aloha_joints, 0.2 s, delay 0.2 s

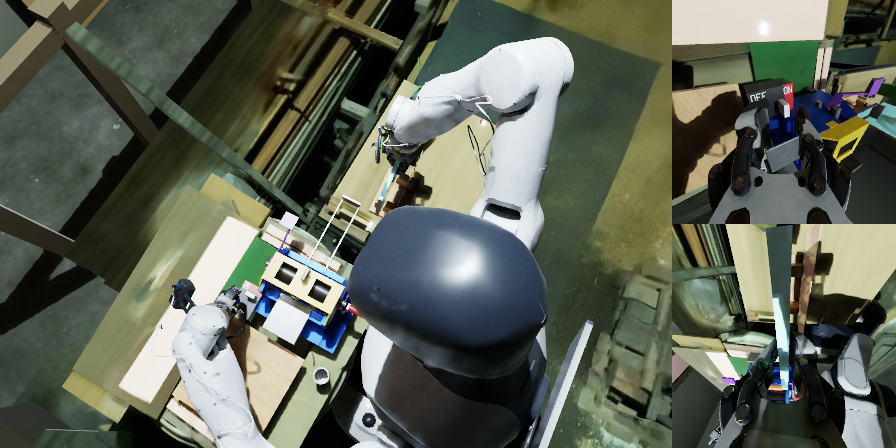R joints -104 59 66 -123 137 25 -1, 269 -419 213, 2 -4 -100, -100 -8 -2, 13. L joints 43 -61 -48 -88 18 33 -73, 468 100 169, 17 -44 -88, -3 -90 44, 31. Camera 150 125 1337, 15 -27 -95, -87 -50 0
[0.749, -1.065, -0.832, -1.539, 0.309, 0.576, -1.265, 0.26, -1.816, 1.033, 1.145, -2.144, 2.393, 0.442, -0.016, 0.11]

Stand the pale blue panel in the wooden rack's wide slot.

[0.582, -1.155, -0.656, -1.418, 0.302, 0.733, -1.402, 0.26, -1.947, 0.970, 1.178, -2.092, 2.386, 0.379, -0.064, 0.00]
